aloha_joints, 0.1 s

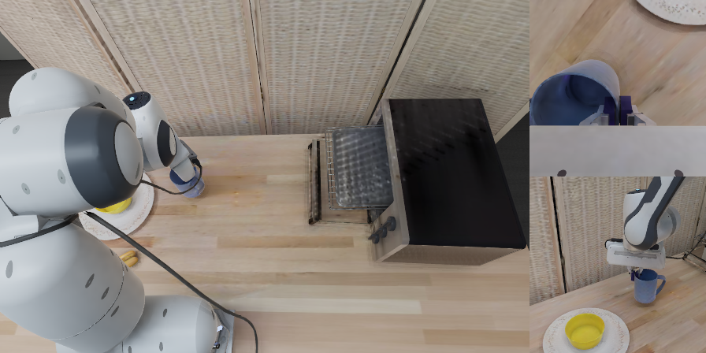R joints 4 13 8 -144 -4 155 103, 450 96 114, -3 0 -100, 71 70 -2, 4. Camera 0 -249 927, 46 8 -89, 4 -100 -7
[0.066, 0.218, 0.132, -2.514, -0.064, 2.701, 1.805, 0.05]

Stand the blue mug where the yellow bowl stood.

[0.048, 0.089, 0.136, -2.713, -0.033, 2.804, 1.758, 0.00]
